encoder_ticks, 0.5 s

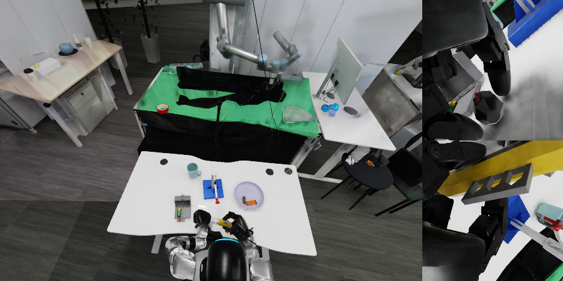R joints 16 -13 17 -34 -23 25 12, 219 -21 149, 1 91 -41, 99 5 15, 27, tips -9 67 131, -8 104 129, -48 45 62. L joints -28 26 -86 6 63 71 -13, 263 116 14, 13 48 -87, -91 40 8, 38, tips 4 -63 132, 5 -107 131, -40 -46 63. Camera -86 56 1163, 66 2 -75, 5 -100 2
2225,1900,2238,1662,1787,2333,2184,27,-9,67,131,-8,104,129,-48,45,62,1730,2339,1066,2122,2763,2861,1905,38,4,-63,132,5,-107,131,-40,-46,63

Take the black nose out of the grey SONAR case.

2225,1900,2238,1662,1787,2333,2184,0,-9,67,131,-8,104,129,-48,45,62,1729,2335,1068,2118,2769,2862,1912,46,5,-64,132,5,-109,131,-40,-46,63
